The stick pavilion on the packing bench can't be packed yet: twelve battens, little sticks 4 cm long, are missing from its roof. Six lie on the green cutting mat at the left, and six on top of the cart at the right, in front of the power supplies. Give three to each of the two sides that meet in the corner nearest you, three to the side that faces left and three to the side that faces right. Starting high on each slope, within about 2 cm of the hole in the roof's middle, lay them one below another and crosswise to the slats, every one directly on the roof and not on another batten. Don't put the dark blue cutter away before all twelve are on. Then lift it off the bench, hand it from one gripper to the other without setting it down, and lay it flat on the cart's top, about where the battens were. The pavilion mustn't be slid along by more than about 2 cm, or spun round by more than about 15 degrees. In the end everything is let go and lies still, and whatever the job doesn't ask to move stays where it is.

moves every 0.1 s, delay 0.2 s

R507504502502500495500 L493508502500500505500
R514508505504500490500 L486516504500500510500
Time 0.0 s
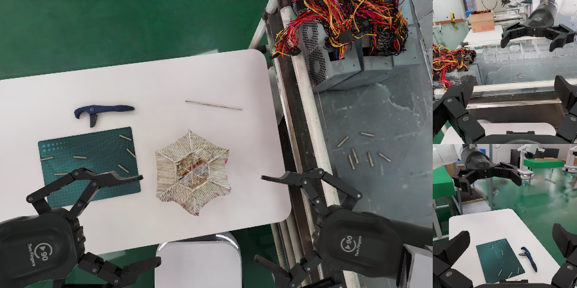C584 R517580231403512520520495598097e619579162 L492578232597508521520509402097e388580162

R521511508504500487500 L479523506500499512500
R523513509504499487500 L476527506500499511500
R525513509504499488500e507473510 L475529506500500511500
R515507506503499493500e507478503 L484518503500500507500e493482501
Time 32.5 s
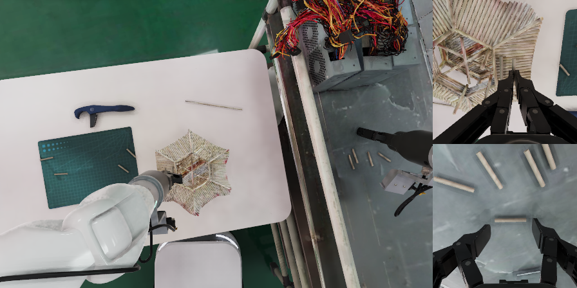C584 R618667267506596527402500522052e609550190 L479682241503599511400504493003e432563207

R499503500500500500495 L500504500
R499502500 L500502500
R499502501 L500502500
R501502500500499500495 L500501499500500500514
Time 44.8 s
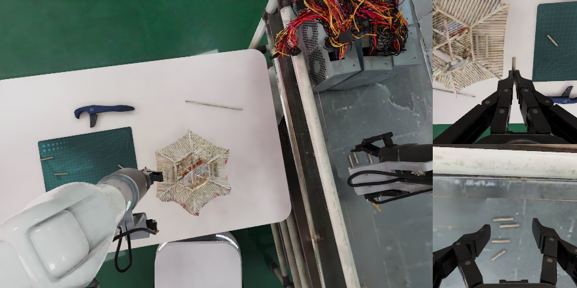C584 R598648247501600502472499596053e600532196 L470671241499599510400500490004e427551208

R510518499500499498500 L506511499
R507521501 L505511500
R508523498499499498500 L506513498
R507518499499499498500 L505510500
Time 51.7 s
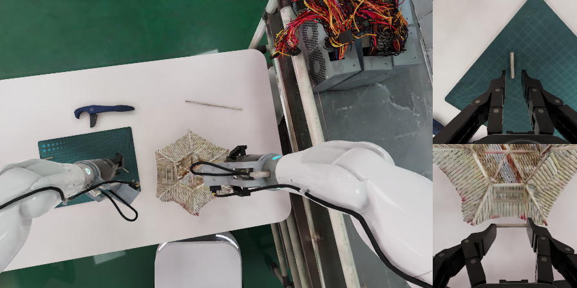C584 R522679242477597498494500600039e577553208 L441709243503600504439505421020e420575198

R498507500 L501505500
R498508500 L502506500
R498508500 L501506501
R498507500 L501506500
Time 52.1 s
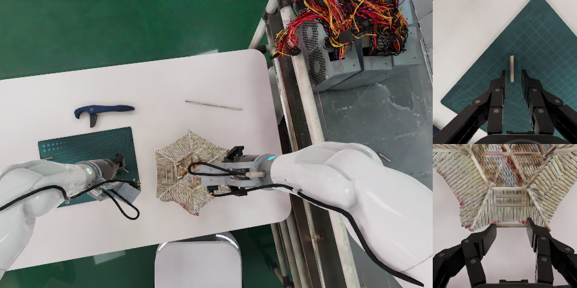C584 R521682242477597498494500600039e575555209 L440711243503600504440505420020e421577198

R499504500 L502503500
Re502505499 L502501500
Re502504499
hold
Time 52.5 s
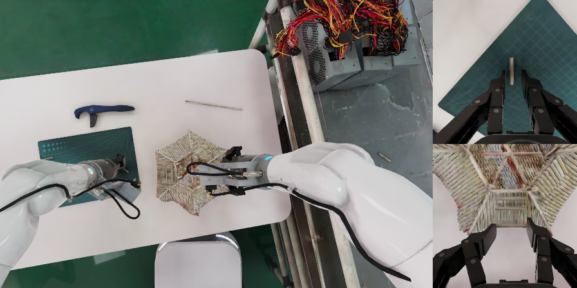C584 R520683243477597499493500600039e574557209 L441712243503600504440505420020e422578198

hold
hold
R501503499 L501503501500499500495
R501505499 L501506501500498500495
R501505500 L502505500500499500495
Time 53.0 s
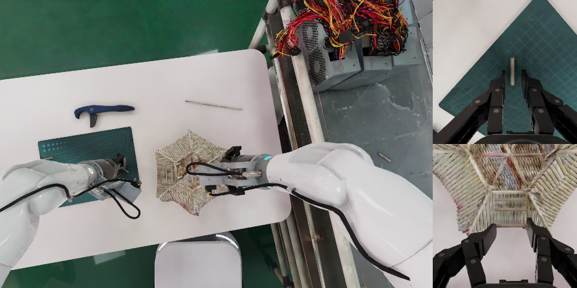C584 R520684242477597498493500600039e575558208 L441713243503600504441505420019e422578198

R501503501500501500500 L502503499500499500500
R499502500 L501502500
R499502500 L500503499
R499501499500499500514 L500503499500500500495
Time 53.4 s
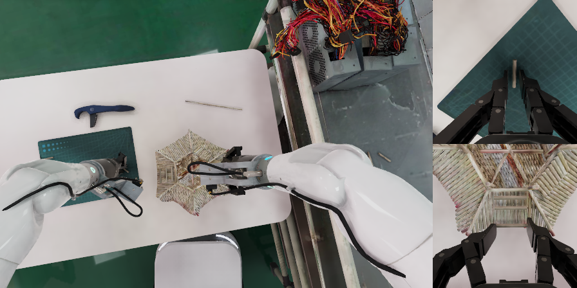C584 R521685242477597499495500600039e575559208 L441714244503600504442505419014e424579198

R499501499500499500507 L500502499500500500495
L500502499500500500495
L500502498500500500495
L500502498500500500495
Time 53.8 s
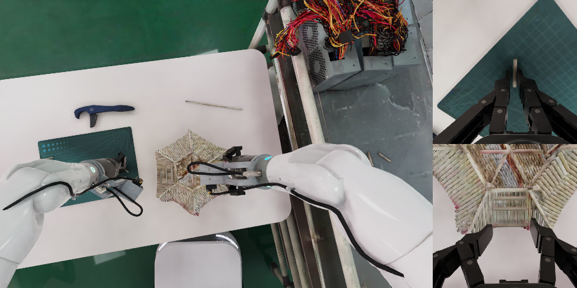C584 R521685242477597498494500600047e574559208 L441714244503600504442505418008e424579198

L500502498
L500502498
L500502498
L500502498
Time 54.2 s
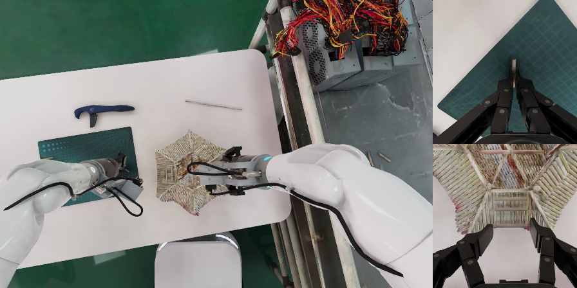C584 R521685242477597498494500600047e575558208 L441714244503600505442506418003e423579198

R503492500 L501497498500500500509
R505485501 L502492498
R511470502500504500500 L504481498499500500500
R514460502500508500500 L504474497499499500500
R523451504500512498495e526469493 L507468496499498499500
R529448503499516497495e527468491 L507466494498498500500
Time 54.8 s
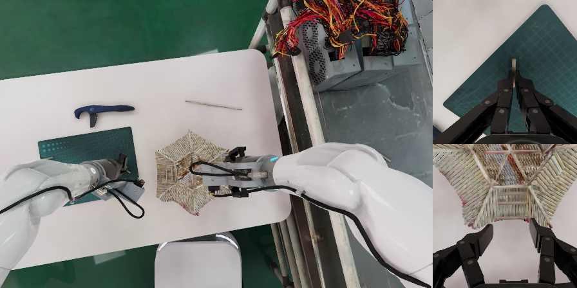C584 R523675242477597499499501600047e580552207 L444708243504600504444506418004e421575199

R534449504500517498495 L510465494498498500500
R538451504500517498495 L514465493498499500500
R544456504500517498495 L515467491498499500500
R548460504500517498495 L516468490498498500500
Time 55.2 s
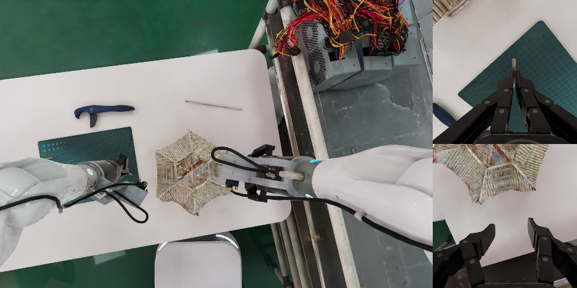C584 R536656243480598503523502597041e590540204 L449694241505600502446504416004e418567201

R545472502500515499495 L515474490
R539480501500513499495 L514479492498499500500
R536485500499512499495 L514482492
R524489501500508500495 L510487495
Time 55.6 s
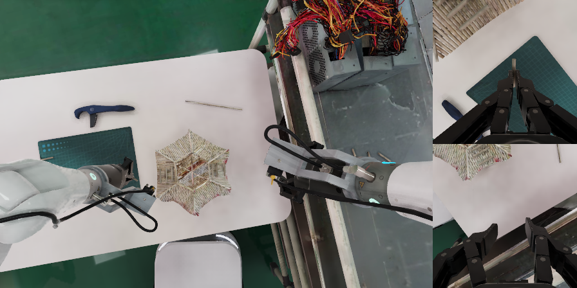C584 R552644245483598506543502590035e599532198 L456683237505600499448502414004e418560203

R526492502500508500495 L510488494499499500500
R532493501500510499495 L512487491
R539492502500512499495 L518484491499499499500
R527495501500508500495 L511490494
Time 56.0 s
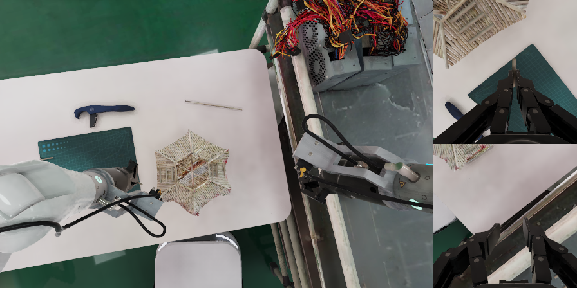C584 R563641246485599508553502584029e604530193 L461678235505600498450501413004e420558204

R527497501501509500495 L511491494
R532499502501510500495 L514490490499499500500
R540499503500512499500 L519487490
R528499501500508499500 L512491493
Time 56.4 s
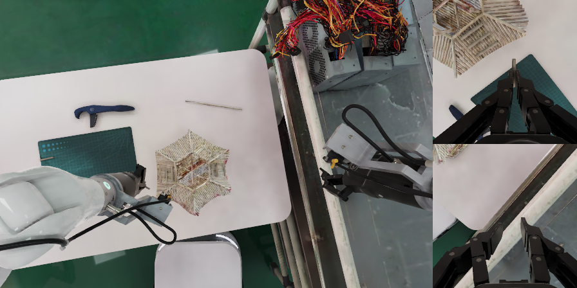C584 R575639247486598510564501577023e608530190 L467673232507600497451501413004e421555205

R527501500500508500500 L513493493500500500500
R532502501501510500500 L515493491499498500500
R540504501500512500500 L520491490
R527504500500508500500 L513494493
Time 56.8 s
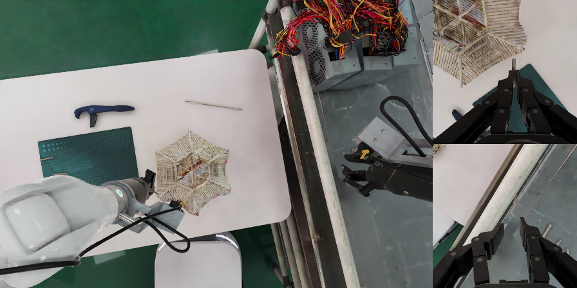C584 R587639248488599512573500568021e611530187 L473670229507600497453501412004e424553206

R525507500500509500500 L515498494500500500500
R530510501501510500500 L518500494
R538513500501512500500 L523501492501499499500
R526509499500508500500 L514501495
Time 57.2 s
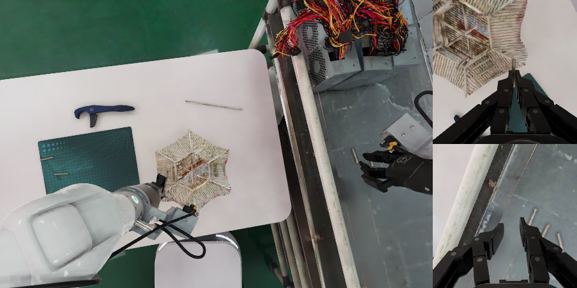C584 R598642249490598514581500558021e614532184 L480669227507600497454500411004e428553208

R523513499500508500500 L511508498e508501502
R524519501501510500500 L513515501501499500500e511506502
R530525500501512500500 L517518500502498499500
R521517499500508500500 L510513499
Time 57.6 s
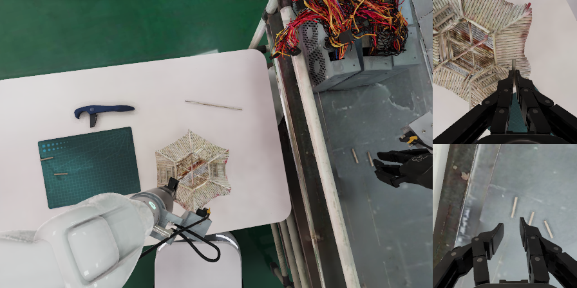C584 R609647250492598517588500547021e616536183 L487671226509600498455502411004e432554209

R513518499500508501500 L506512500
R508521501501508501500 L504513503501500500500
R509523499501508501500 L503513503502500500500
R507518499500506500500 L502511502
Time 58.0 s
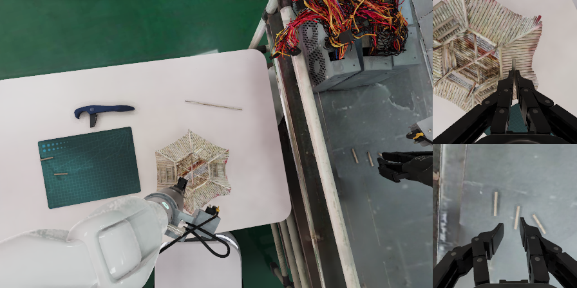C584 R616656251493598518593500536021e617540182 L490677226509600500456504410004e435557209

R505514500500505500500 L503509501
R503509501501504500500 L502506501
R502508500 L500505502501500500500e499508498
R502508499500502500500 L500505502e497509498
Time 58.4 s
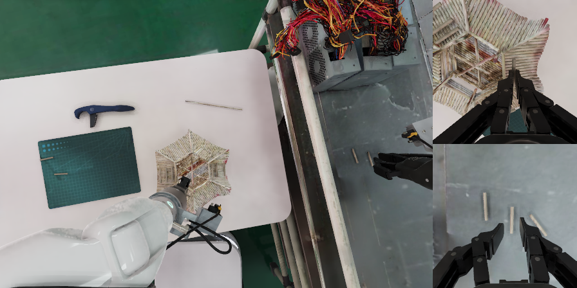C584 R618661251494598519596500529021e617543182 L491680227509600501457505410004e436560209

R502509499 L499505500
R501508500500502500500 L499505501501500500500
R500508500 L499505501
R500506500500501501500 L499504501
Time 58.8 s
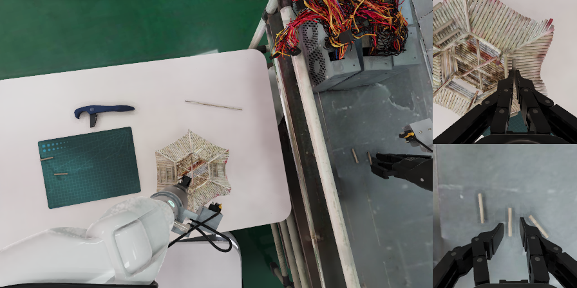C584 R619665251495598519596500527021e617545181 L492682228510599503456507410004e436562208

R500504499 L498502501
hold
R498500501
R498499501
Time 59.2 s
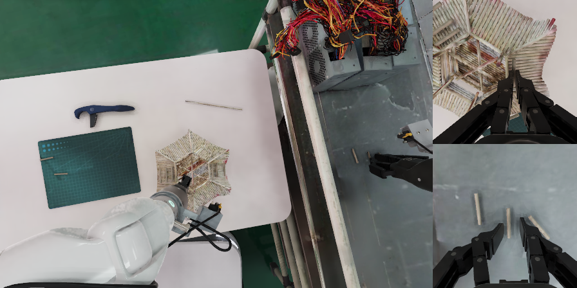C584 R619667250495598519597500526021e617546182 L492683228510599503456507410004e436563208

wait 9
R500503500500500500495 L500503500
R500505500500500499495 L501505500
R500506499500500499495 L500505500
R500505498 L501503500
